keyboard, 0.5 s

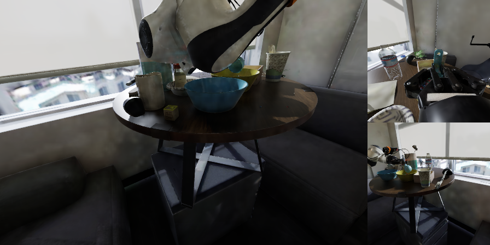R 174 30 565, 73 12 67, 67 1 -74, 22. Camera 171, -4 47 88, 100 7 0

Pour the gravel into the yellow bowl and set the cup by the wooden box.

> d23 r7 w7 k14 e4 j17 x22
